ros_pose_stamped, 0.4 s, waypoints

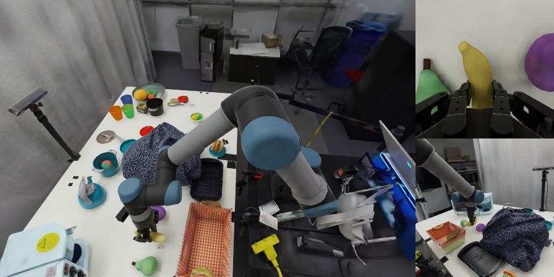R 575 283 55, -9 16 -98, -25 -96 -13, 27. Camera 316 527 910, 8 -68 -73, -99 -12 0
pose: {position: {x: 0.5747, y: 0.2834, z: 0.0548}, orientation: {x: -0.988, y: 0.122, z: 0.055, w: 0.073}}
gripper: {position: 0.0270}

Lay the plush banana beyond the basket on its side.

pose: {position: {x: 0.5736, y: 0.2840, z: 0.0333}, orientation: {x: -0.988, y: 0.124, z: 0.061, w: 0.072}}
gripper: {position: 0.0000}
